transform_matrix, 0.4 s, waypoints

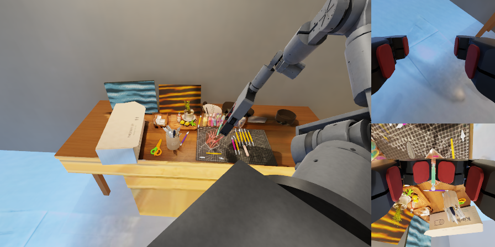R 521 -696 135, 32 14 -94, -41 91 0, 2. L 702 411 -64, 73 0 -68, 2 -100 2, 106. Base. Head -43 39. Camera 116 -39 789, 57 -53 -63, -68 -73 0
right matrix: -0.857 -0.406 0.316 0.521 -0.381 0.914 0.141 -0.696 -0.347 0.001 -0.938 0.135; gripper: 0.002
left matrix: 0.684 0.020 0.729 0.702 0.026 -1.000 0.003 0.411 0.729 0.017 -0.685 -0.064; gripper: 0.106
base: 0.000 0.000 0.000
head: -0.750 0.680

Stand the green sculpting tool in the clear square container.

right matrix: -0.858 -0.406 0.316 0.523 -0.380 0.914 0.143 -0.695 -0.346 0.002 -0.938 0.119; gripper: 0.000
left matrix: 0.684 0.019 0.729 0.702 0.025 -1.000 0.002 0.411 0.729 0.017 -0.684 -0.064
head: -0.748 0.679
